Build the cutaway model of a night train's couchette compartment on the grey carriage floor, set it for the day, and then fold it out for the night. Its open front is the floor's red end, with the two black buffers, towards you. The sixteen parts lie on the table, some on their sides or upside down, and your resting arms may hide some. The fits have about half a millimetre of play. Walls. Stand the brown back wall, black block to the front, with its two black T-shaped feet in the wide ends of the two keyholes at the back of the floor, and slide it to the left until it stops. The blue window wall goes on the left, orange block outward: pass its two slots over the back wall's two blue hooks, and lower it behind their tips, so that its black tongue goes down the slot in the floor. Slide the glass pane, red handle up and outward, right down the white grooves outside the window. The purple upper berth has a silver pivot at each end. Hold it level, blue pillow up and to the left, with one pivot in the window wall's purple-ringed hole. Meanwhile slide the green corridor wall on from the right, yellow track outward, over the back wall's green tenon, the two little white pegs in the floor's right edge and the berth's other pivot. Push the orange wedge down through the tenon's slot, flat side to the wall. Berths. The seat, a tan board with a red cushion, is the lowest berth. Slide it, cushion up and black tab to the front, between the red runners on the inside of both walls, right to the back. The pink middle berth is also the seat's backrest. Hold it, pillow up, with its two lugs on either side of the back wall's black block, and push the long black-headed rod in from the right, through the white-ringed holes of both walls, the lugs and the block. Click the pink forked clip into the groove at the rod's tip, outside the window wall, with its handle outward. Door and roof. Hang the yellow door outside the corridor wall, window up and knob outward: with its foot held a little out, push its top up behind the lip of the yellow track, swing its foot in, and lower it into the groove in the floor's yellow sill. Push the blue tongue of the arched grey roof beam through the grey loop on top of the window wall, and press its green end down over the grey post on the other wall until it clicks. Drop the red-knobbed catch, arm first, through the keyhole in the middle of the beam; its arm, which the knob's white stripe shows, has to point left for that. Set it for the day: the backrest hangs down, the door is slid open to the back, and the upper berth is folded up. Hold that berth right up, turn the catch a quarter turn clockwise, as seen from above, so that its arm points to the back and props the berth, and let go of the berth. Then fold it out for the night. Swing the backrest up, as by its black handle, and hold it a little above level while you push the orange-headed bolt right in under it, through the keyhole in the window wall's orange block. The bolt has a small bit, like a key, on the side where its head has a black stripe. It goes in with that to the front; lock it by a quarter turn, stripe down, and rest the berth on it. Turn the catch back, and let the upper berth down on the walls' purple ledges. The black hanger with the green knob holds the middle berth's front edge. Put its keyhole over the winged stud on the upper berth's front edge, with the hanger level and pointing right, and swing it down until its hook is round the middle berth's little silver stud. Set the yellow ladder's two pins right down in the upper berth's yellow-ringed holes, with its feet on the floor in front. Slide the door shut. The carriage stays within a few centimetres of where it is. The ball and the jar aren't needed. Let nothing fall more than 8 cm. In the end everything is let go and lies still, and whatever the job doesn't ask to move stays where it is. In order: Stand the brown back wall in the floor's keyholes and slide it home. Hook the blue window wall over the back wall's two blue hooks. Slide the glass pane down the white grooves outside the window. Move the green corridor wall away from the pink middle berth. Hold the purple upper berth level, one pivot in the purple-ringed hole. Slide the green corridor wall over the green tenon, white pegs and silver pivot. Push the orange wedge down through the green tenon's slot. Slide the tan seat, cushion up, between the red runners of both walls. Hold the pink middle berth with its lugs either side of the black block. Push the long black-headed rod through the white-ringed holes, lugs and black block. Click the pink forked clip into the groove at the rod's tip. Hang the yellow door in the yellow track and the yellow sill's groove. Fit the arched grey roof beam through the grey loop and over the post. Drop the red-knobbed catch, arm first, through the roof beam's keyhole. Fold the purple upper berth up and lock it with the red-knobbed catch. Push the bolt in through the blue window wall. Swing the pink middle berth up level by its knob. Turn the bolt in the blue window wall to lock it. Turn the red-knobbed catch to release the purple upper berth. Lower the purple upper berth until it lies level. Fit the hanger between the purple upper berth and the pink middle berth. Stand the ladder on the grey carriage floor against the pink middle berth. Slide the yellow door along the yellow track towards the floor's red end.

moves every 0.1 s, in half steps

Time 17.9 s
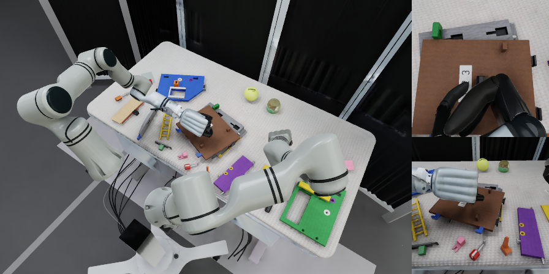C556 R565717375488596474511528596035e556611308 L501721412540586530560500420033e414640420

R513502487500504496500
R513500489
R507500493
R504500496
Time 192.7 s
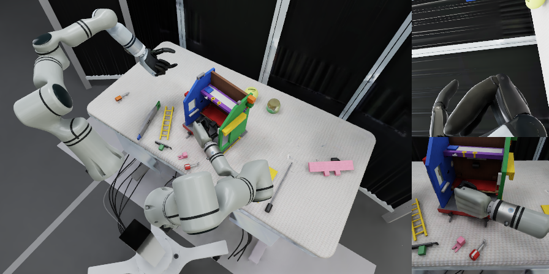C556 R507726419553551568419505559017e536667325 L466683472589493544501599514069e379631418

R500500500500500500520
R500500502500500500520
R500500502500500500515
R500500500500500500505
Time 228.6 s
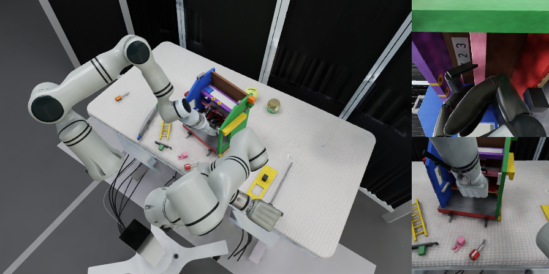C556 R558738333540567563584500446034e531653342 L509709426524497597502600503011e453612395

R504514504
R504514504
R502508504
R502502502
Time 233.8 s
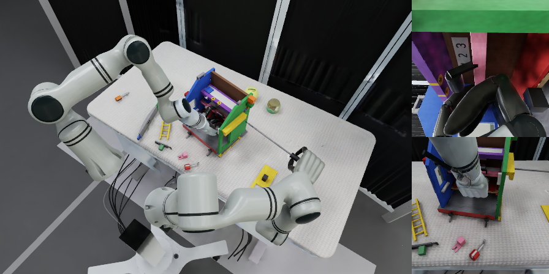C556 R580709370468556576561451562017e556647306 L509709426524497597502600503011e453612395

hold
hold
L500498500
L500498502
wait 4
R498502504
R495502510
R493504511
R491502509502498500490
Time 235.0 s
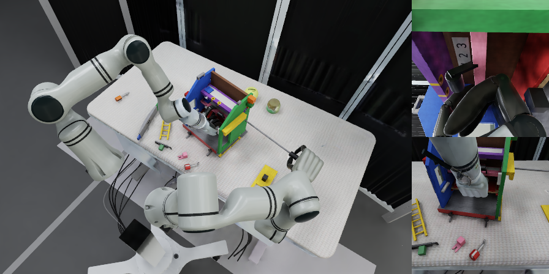C556 R579709372468556577561450562017e555647307 L509709426524497597502600503011e453611395

R491502507
R493500505
R493500505
R493500505
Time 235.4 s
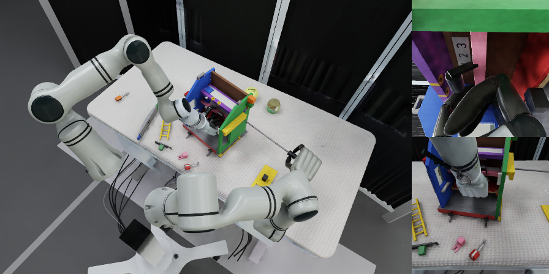C556 R578710373467555577561450562017e555648307 L509709426524497597502600503011e453611395

R491498505
R491498507
R491500509
R489500509
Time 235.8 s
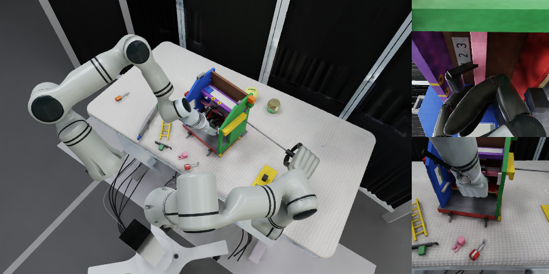C556 R576710375467555577561450562017e555648308 L509709426524497597502600503011e453611395

R489500509
R489498509
R489498509
R489500509
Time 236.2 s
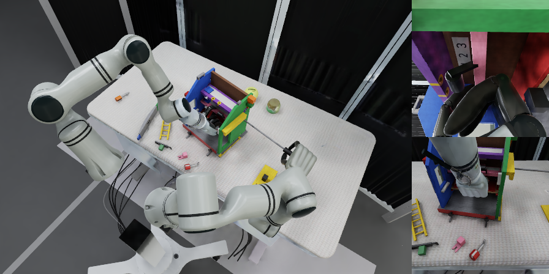C556 R574710376467555577561450562017e554648310 L509709426524497597502600503011e453611395

R489500507
R489500507
R489498509
R489498509
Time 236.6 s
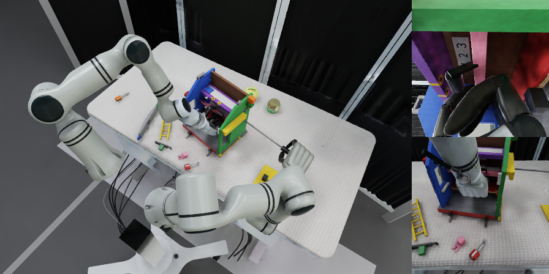C556 R572709378467555577561450562017e554649311 L509709426524497597502600503011e453611395

R489500509
R489500509
R489500509
R489498509
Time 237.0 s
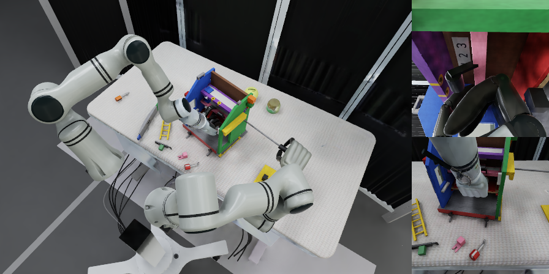C556 R571710380467555577561450562017e553649312 L509709426524497597502600503011e453611395

R489498509
R489500509
R489500509
R489500509
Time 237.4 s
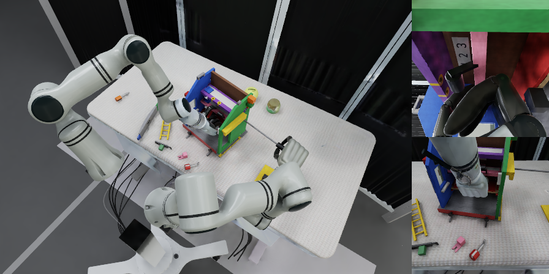C556 R569710382467555577561450562017e553649314 L509709426524497597502600503011e453611395

R489498509
R489498507
R489500507
R491500507
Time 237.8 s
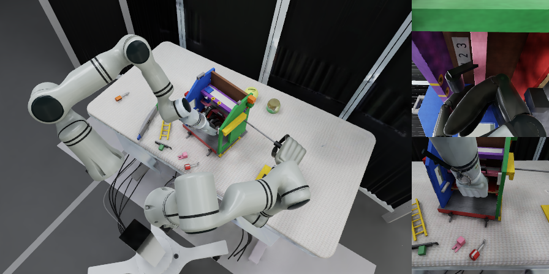C556 R567710384467555577561450562017e552650315 L509709426524497597502600503011e453611395

R491500507
R491500507
R491500505
R494498503
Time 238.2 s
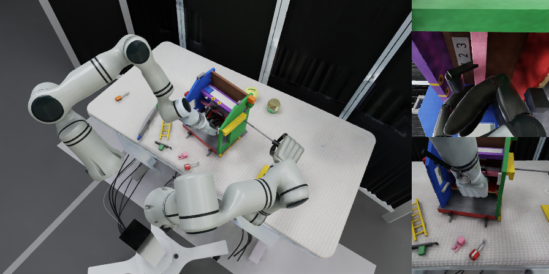C556 R565710385467555577561450562017e552650316 L509709426524497597502600503011e453611395

R496498504
R493500505
R491500507
R491500507
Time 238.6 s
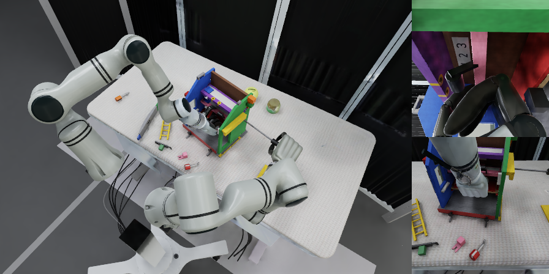C556 R564710386467555577561450562017e551650317 L509709426524497597502600503011e453611395

R489498507
R491500505
R493500505
R493500507
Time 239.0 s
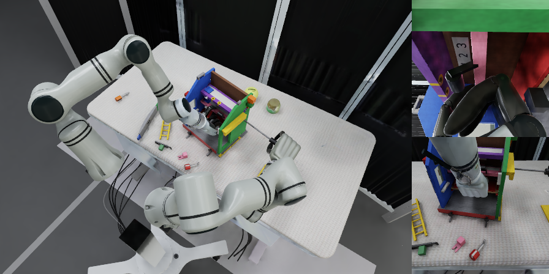C556 R563709387467555577561450562017e551650318 L509709426524497597502600503011e453611395

R493498507
R493500505
R494500503
R494500503
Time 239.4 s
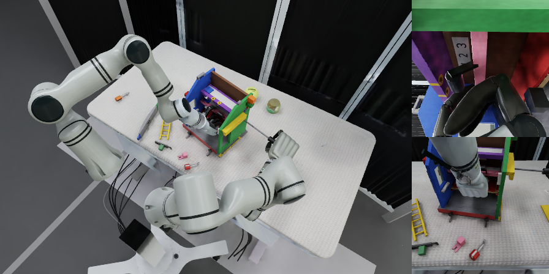C556 R562710388467555577561450562017e551651318 L509709426524497597502600503011e453611395

R493500505
R493500505
R491498507
R489498507
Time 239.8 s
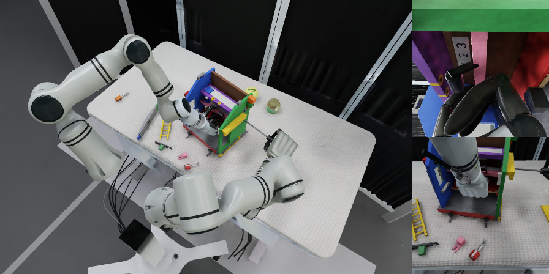C556 R560709390467555577561450562017e550651319 L509709426524497597502600503011e453611395

R493500505
hold
hold
hold
R496500504
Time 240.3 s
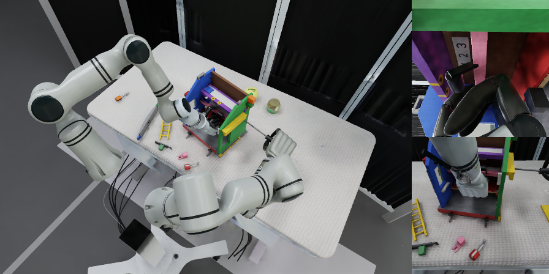C556 R560710390467555577561450562017e550651320 L509709426524497597502600503011e453611395

R491500507
R493498505
R493498505
R493500505
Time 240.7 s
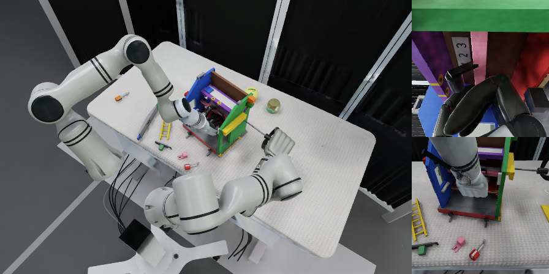C556 R559709392467555577561450562017e549651321 L509709426524497597502600503011e453611395

R493500505
R493500505
R493498505
R495498506
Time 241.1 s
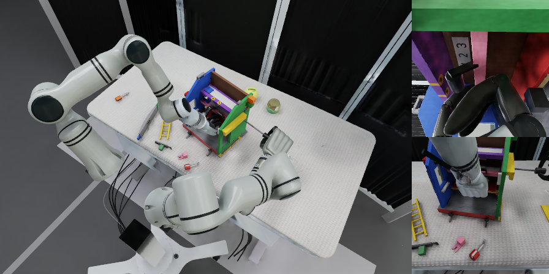C556 R557709393467555577561450562017e549652322 L509709426524497597502600503011e453611395

R495500506
R493500505
R491500507
R491500507
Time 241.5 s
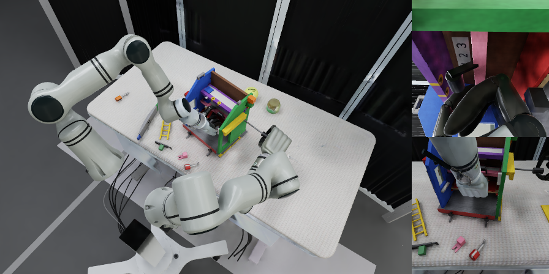C556 R556710394467555577561450562017e548652323 L509709426524497597502600503011e453611395

R491498507
R491498509
R491500509
R491500509
